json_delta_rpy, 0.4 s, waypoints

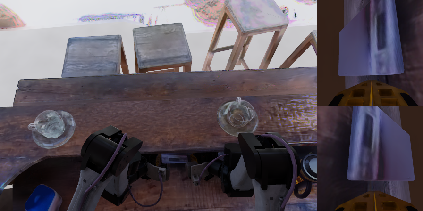R 365 -89 24, 46 71 -54, 67 13 73, 0. L 353 45 30, 65 -55 -53, -65 -5 -76, 0. Camera 54 11 956, 48 5 -87, 10 -100 0

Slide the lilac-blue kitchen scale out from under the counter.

{"right": {"position": {"x": 5.6, "y": -0.7, "z": 0.2}, "rotation": {"roll": 0.4, "pitch": 0.0, "yaw": -1.6}}, "left": {"position": {"x": 3.9, "y": 4.6, "z": -3.6}, "rotation": {"roll": -0.4, "pitch": 0.8, "yaw": 1.3}}}
